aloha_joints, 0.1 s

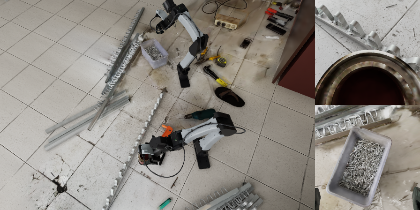R joints -58 69 94 -81 -8 -11, 152 -515 318, 40 -40 -82, -71 -71 -1, 97. L joints 5 71 44 -15 0 1, 356 343 140, 73 6 -68, 8 -100 -1, 73. Camera 325 724 1282, -6 -53 -85, -99 11 0
[0.093, 1.238, 0.759, -0.263, 0.007, 0.015, 0.75, -1.014, 1.200, 1.638, -1.421, -0.133, -0.189, 0.99]

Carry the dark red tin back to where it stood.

[0.225, 1.248, 0.792, -0.260, 0.070, 0.065, 0.69, -1.014, 1.200, 1.638, -1.421, -0.133, -0.189, 1.00]
